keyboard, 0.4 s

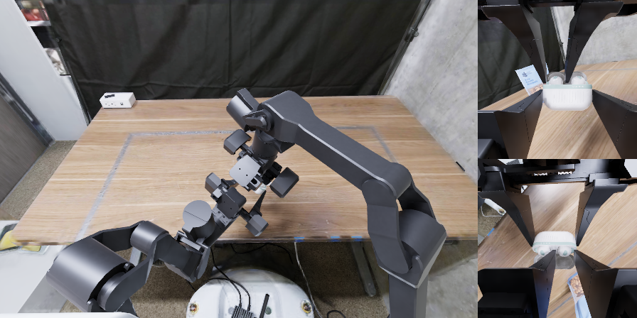R 36 457 379, -10 96 26, -72 -25 64, 24. L 30 486 364, 66 -5 75, 73 28 -63, 57. Camera 631, -1 73 69, 100 1 0

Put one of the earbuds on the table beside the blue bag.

R> x7 L> x40
